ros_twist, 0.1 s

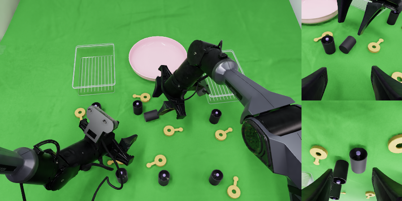R 439 -25 59, -3 44 -90, -93 -34 -13, 52. L 332 65 86, 70 -51 -50, -58 -81 0, 57. Camera 9 -25 688, 57 4 -82, 6 -100 0

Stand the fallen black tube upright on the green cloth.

right_twist: {linear: {x: 0.000, y: 0.000, z: -0.003}, angular: {x: 0.00, y: 0.00, z: 0.00}}
right_gripper: {position: 0.051}
left_twist: {linear: {x: 0.000, y: 0.000, z: 0.000}, angular: {x: 0.00, y: 0.00, z: 0.00}}
left_gripper: {position: 0.056}
